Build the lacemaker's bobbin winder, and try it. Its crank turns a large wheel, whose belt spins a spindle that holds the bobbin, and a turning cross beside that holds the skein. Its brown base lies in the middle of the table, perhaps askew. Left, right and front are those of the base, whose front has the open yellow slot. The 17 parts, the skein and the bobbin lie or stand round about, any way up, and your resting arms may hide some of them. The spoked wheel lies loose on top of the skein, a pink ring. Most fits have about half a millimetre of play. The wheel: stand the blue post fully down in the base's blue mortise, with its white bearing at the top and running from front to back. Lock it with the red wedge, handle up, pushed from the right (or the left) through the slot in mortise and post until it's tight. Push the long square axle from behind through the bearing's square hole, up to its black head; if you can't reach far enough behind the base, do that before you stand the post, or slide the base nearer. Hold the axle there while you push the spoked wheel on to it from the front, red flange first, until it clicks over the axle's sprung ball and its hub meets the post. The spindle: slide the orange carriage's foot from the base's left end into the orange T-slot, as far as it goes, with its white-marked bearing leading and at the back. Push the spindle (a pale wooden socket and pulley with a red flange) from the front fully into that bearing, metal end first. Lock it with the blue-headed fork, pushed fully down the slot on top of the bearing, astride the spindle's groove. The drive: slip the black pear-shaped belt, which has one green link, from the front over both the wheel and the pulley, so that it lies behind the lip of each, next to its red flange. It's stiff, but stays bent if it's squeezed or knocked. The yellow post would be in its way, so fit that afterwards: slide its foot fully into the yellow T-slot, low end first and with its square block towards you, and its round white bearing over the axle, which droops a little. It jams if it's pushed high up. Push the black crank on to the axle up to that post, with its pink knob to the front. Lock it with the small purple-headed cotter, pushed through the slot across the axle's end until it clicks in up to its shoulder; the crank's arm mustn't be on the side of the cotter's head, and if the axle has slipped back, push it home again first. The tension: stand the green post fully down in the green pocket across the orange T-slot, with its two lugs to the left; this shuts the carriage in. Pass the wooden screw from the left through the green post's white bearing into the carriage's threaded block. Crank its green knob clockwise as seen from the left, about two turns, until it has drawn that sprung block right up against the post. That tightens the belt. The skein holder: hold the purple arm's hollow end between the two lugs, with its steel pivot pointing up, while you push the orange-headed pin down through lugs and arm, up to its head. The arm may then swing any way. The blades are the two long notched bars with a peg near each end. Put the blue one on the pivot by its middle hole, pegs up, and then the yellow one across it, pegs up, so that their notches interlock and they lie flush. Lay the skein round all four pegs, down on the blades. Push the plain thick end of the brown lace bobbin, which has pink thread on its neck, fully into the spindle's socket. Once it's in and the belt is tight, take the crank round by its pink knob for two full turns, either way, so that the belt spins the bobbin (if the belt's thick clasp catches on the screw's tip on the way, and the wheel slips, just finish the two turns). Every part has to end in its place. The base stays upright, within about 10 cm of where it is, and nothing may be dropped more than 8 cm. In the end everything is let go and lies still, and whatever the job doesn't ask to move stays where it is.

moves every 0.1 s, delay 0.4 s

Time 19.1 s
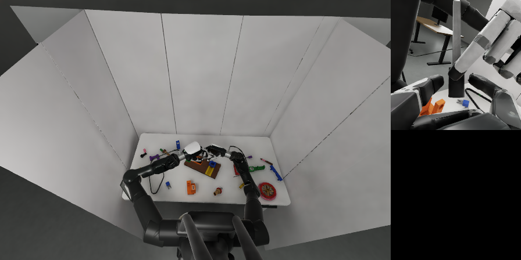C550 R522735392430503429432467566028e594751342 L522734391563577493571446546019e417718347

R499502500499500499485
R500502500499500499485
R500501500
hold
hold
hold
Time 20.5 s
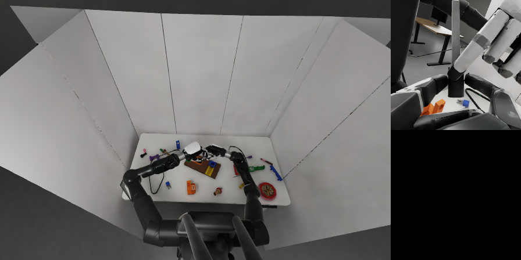C550 R522735392429503429432468566019e595751342 L522734391563577493571447546022e417718347

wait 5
L497497501
L494494502
L488487504
L482481505
L474479505502497501500
L469479503502496501500
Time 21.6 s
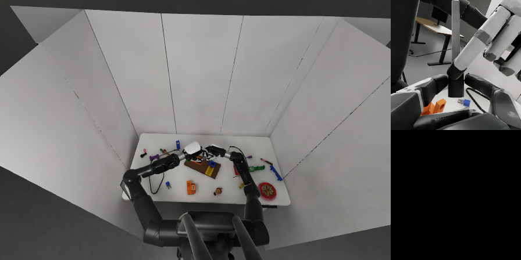C550 R522736392430503429432469566019e595751342 L522733391563577492571447546027e416717347

L454489500501492502500
L441497498501488502500
L428506495500484503500
L421513494500482504500
L418515492500481504500e464494437
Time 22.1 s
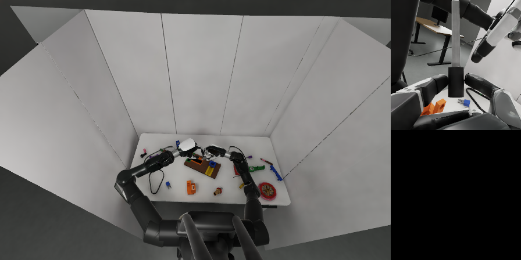C550 R522736392429503429432469566019e595751342 L512726392563577494570446547027e410712341

L418515491499481503500e469493437
L417517490499481503500
L416518490498481504500
L422517490498482505500
L427516490498483504500
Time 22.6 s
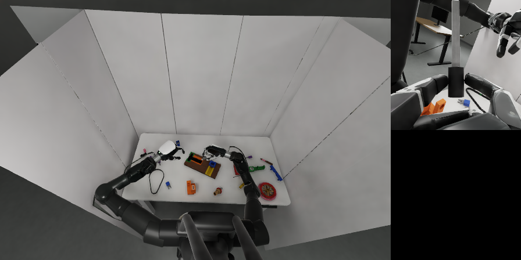C550 R522736392429503429432469566019e595751342 L480727391560579511558447562028e393706320

L446513492498488503500
L463511494498492502500
L481507496499496501500
L492505497
L497503499
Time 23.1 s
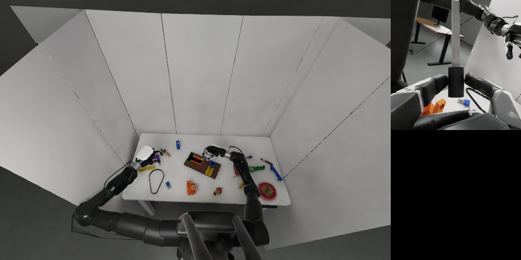C550 R522736392429503429432469566019e595751342 L446731389551582526541449576028e384699298

L498502500
L499502499
hold
hold
hold
